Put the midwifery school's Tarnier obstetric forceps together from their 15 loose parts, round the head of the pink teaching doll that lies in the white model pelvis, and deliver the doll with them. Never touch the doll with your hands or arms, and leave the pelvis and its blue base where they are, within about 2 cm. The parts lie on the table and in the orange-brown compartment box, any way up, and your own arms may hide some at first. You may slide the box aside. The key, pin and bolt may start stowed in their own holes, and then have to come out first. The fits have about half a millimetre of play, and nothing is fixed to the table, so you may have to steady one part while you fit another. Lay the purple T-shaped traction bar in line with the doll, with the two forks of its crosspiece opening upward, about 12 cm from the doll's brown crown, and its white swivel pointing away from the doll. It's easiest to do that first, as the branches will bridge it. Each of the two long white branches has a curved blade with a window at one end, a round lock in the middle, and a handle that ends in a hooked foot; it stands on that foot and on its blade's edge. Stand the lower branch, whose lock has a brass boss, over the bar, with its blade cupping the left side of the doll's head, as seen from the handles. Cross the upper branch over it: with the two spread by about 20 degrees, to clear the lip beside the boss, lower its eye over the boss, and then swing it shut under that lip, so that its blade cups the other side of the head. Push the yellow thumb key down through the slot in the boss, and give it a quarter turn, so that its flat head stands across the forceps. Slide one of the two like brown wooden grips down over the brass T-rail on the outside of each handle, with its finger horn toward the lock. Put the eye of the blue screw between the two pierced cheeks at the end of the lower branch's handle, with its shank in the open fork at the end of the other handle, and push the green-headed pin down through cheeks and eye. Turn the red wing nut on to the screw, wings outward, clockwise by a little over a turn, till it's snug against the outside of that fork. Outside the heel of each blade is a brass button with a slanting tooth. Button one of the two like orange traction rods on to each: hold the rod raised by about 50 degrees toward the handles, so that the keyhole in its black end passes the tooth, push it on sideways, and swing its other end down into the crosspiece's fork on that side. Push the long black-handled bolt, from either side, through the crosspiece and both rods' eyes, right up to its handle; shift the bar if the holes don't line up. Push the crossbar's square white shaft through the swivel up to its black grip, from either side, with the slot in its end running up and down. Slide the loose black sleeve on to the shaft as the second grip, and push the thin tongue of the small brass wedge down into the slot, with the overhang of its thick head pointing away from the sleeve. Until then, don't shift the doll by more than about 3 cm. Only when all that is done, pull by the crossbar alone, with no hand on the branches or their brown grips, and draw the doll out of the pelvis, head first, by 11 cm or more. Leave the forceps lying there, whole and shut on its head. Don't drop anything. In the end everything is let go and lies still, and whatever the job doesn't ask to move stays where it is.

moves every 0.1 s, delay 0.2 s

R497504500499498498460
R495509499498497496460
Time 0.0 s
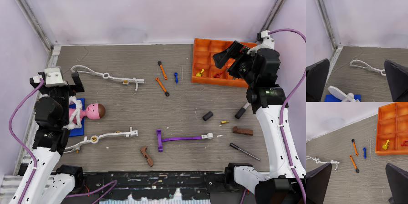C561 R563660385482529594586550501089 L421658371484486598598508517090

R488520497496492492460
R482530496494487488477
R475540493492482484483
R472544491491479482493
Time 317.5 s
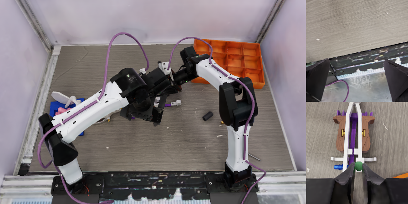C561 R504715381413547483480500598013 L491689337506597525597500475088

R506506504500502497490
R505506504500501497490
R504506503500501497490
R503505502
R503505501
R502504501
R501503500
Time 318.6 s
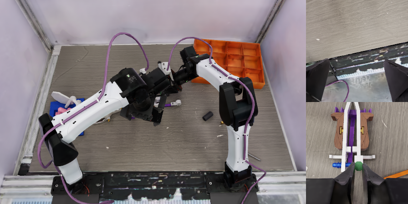C561 R505716382414549484481499598013 L491689337506597525597500475088

R501503499
R500503499
R500503499
R500502500
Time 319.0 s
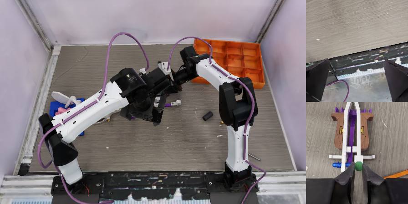C561 R505716382415549484481499598013 L491689337506597525597500475088

hold
L497500504500498500500
L494500508500497500500
L484500519500491500500
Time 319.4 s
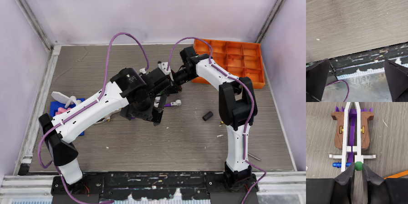C561 R505717382415549483481500598013 L491689337506597525597500475088

L475500529500487500500
L477500526500488500500
L474500526500487500500
L475500523500488500500
L473501524499487500500
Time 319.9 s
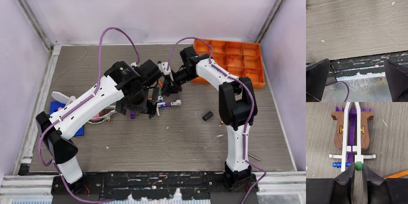C561 R505717382415549483481500598013 L486689344503597526599500485088

L477501519499489500500
L480500514499491500500
L484501510499493500500
L482501511499493500500
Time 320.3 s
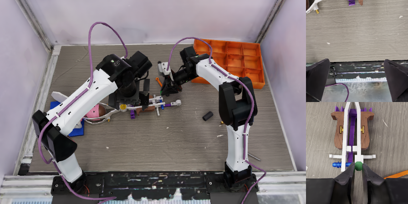C561 R505717382415549483481500598013 L479689351500597526600501497088

L482501510499493500500
L485501508499494500500
L487501506499495500500
L488501505499495500500
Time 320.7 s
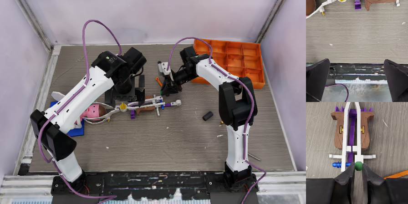C561 R505717382415549483481500598013 L475689354499597526600501502088

L487501506499495500500
L487501506499495500500
L489501504499496500500
L491501502499497500500
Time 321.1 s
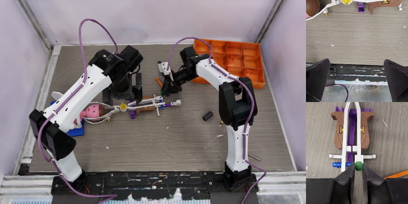C561 R505717382415549483481500598013 L473689356498597526600501506088

L494501501
L494501500
L494501500
L494501500
L495501500
L497501499
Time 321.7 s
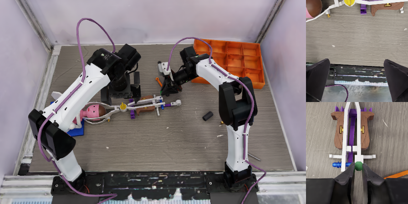C561 R505717382415549483481500598013 L471689357497597526600501508088

L498501498
L499501497
L499501497
L500500498
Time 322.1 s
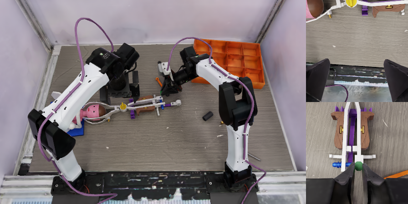C561 R505717382415549483481500598013 L470690357497597526600501509088

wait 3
L503501501502499500500
L505502502505498500500
L512506506512495500500
L518508511518493500500
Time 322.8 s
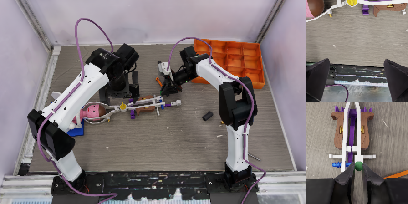C561 R505717382415549483481500598013 L470690357497597525599501510088

L526508515524491498500
L529506519528490496500
L529504521530487494500
L529500522531486492500
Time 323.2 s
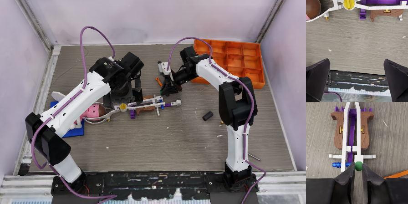C561 R505717382415549483481500598013 L474694356495592538599499515088

L530496521532486489500
L529494520532485487500
L529493518531485485500
L530491517530484483500
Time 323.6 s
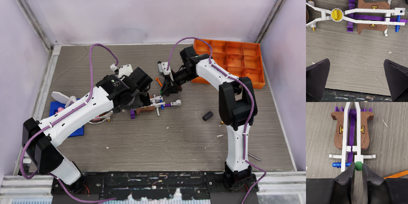C561 R505717382415549483481500598013 L481697358496581559597489523088

L531493516528484482500
L531495515527483481500
L532498514526482480500
L532499513525482478500
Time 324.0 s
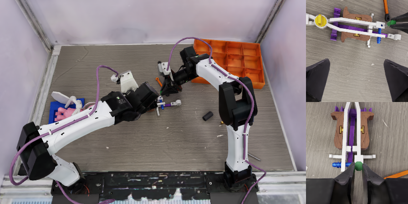C561 R505717382415549483481500598013 L488698359498567574591471529088

L534505513524481478500
L536513512523481478500
L537523510522481478500
L533527507520482479500
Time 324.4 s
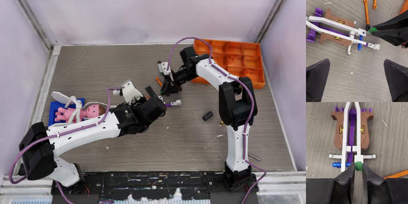C561 R505717382415549483481500598013 L497700360497552585579449534088

L524517507517485482500
L517513507514488486500
L510511506512491489500
L507515503510494493500
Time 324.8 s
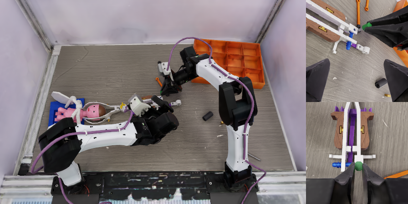C561 R505717382415549483481500598013 L504708361494542591565433536088

L506519500508495497500
L506516500507496498500
L506513500506497498500
L504512499505497499500
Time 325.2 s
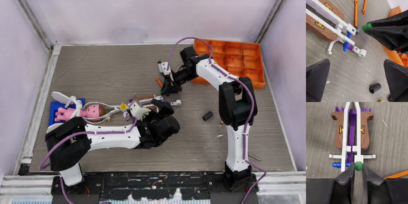C561 R505717382415549483481500598013 L505712362492538592560428535088

L503512499505497500500
L503513499505497501500
L503514498505498501500
L502512498504498502500
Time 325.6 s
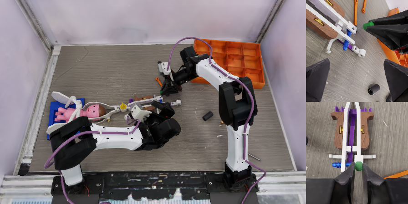C561 R505717382415549483481500598013 L506715362492536593557425534088

L501509498504498502500
L501506498504498502500
L501505498504498502500
L501505498503499503500
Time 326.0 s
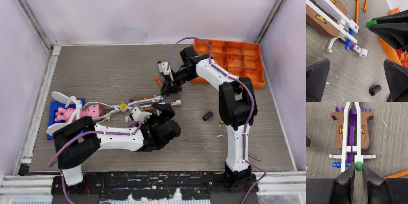C561 R505717382415549483481500598013 L506716362492536593556424534088

L501506498503499503500
L500506498502499503500
L499504499502499502500
hold
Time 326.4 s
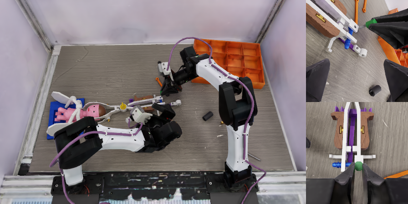C561 R505717382415549483481500598013 L507717361491534594556424533088

hold
hold
hold
hold
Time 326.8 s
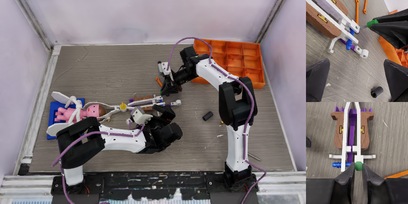C561 R505717382415549483481500598013 L506717361490532594557424532088

hold
R498501500
R496502500
R496502500
R496502499
R497502498
R498502498
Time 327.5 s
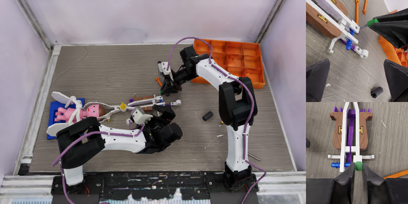C561 R505717382414549484481499598013 L506717361490532594557424532088

R499503498
R499503498
R499502498
R499502498
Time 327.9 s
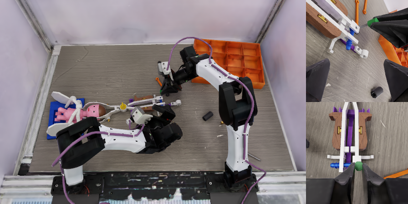C561 R505717383414549484481499598013 L506717361490532594557424532088

R499502498
R499502499
hold
hold
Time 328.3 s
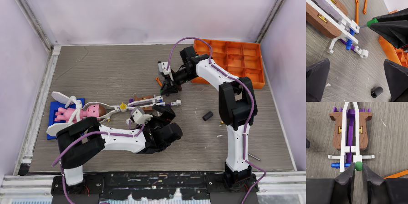C561 R505717382414549484482500598013 L506717361490532594557424532088

hold
R497501499
R495502498
R496502498
R498502499
R499500500
hold
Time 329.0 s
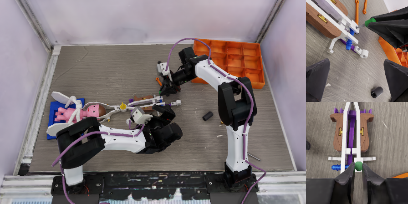C561 R504717382414549484481500598013 L506717361490532594557424532088

hold
R500501501
R501503501
R501503501
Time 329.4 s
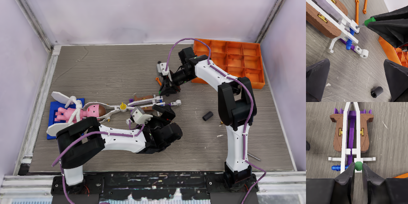C561 R503717382414549484481500598013 L506718361490533594557424532088

R501503500
R501502500
R501502500
hold
hold
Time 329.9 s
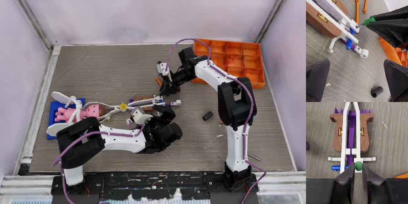C561 R503718382414549484481500598013 L507718361490533594557424532088

hold
hold
R501503501
R501504501500500501490
R501504501
R501503501
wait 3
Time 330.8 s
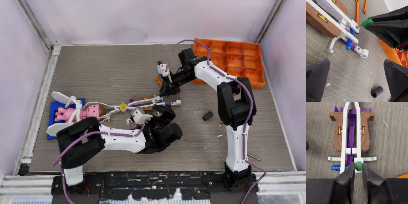C561 R503719382414549484481500598013 L507718361490533594557424532088

R501502501
R500505500
R500505500
R500506500
R500506500
R500505499
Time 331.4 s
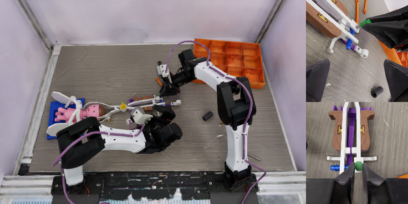C561 R503720382414549484481500598013 L507718361490533594557424532088

R500505499501499502490
R500506500
R500505499
R500506500
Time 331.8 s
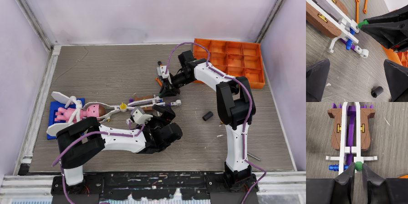C561 R503723382414549484481499598013 L506718361490533594557424532088

R500506500
R500505500
R500503500
R500502499
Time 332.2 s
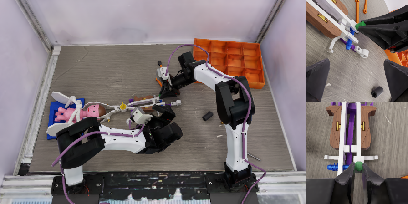C561 R504724382414548484481499598013 L506718361490533594557424532088

R500502500
R500502500
R500502499
R500502499
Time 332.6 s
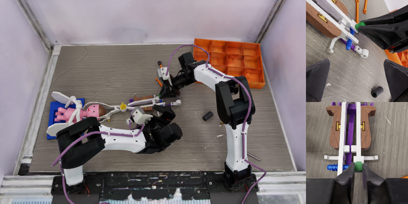C561 R504724382414548484481499598013 L506718361490533594557424532088

R500502500
hold
R501502500
hold
